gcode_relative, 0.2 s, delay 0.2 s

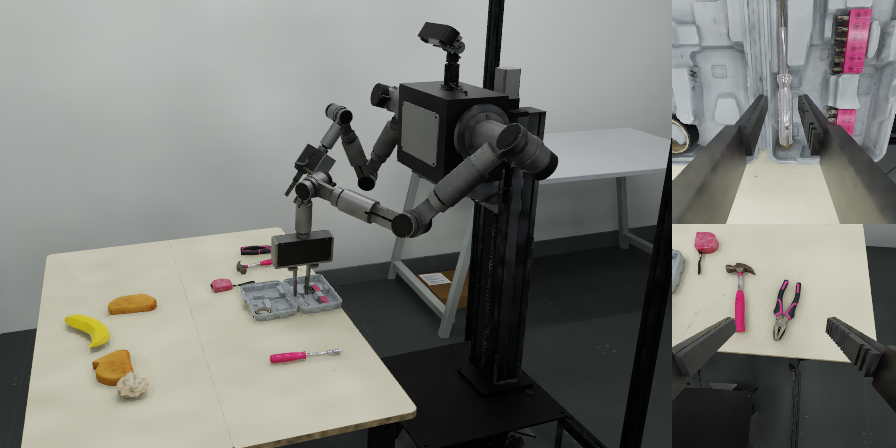R 340 -398 183, 61 4 -79, 6 -100 0, 75. L 440 12 41, 0 -15 -99, -100 1 -1, 26. Camera 939 1679 872, -32 -88 -34, -94 34 0

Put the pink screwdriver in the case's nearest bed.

T1 G91 G1 X0.0 Y0.0 Z0.0 A0.0 B0.0 C0.0 S75.9
T2 G91 G1 X-0.5 Y0.5 Z3.4 A0.2 B-1.5 C-10.5 S42.4
